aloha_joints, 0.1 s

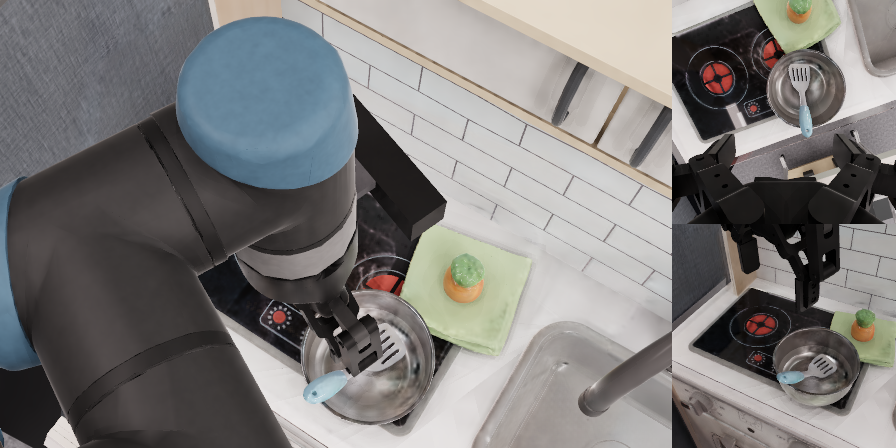R joints -206 -115 139 -117 -90 -6, 318 -8 169, 3 -2 -100, -35 -94 0, 85. Camera 155 -139 771, 34 23 -91, 55 -84 0
[-3.603, -1.999, 2.430, -2.035, -1.568, -0.103, 1.00]

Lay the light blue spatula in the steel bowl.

done
